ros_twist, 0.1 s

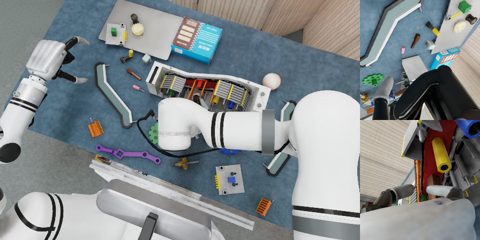R 377 12 138, 90 35 -25, -5 -50 -87, 20, tips 3 100 119, -8 120 145, -14 81 85, -30 80 74, -46 82 66. L 346 371 188, 45 -56 -69, 88 16 45, 95, tips 12 70 143, 24 157 146, 22 86 74, 40 82 70, 57 84 62. Camera 138 -5 751, 24 8 -97, 33 -94 1

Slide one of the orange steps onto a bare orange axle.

right_twist: {linear: {x: -0.069, y: -0.090, z: 0.040}, angular: {x: -0.14, y: 0.29, z: 0.23}}
right_gripper: {position: 0.027}
right_thumb: {thumb_x: 0.000, thumb_y: 0.000, thumb_z: 0.000}
right_index: {index_x: 0.000, index_y: 0.000, index_z: 0.000}
right_middle: {middle_x: 0.000, middle_y: 0.000, middle_z: 0.000}
right_ring: {ring_x: 0.000, ring_y: 0.000, ring_z: 0.000}
right_little: {little_x: 0.000, little_y: 0.000, little_z: 0.000}
left_twist: {linear: {x: 0.000, y: 0.000, z: 0.000}, angular: {x: 0.00, y: 0.00, z: 0.00}}
left_gripper: {position: 0.095}
left_thumb: {thumb_x: 0.000, thumb_y: 0.000, thumb_z: 0.000}
left_index: {index_x: 0.000, index_y: 0.000, index_z: 0.000}
left_middle: {middle_x: 0.000, middle_y: 0.000, middle_z: 0.000}
left_ring: {ring_x: 0.000, ring_y: 0.000, ring_z: 0.000}
left_little: {little_x: 0.000, little_y: 0.000, little_z: 0.000}
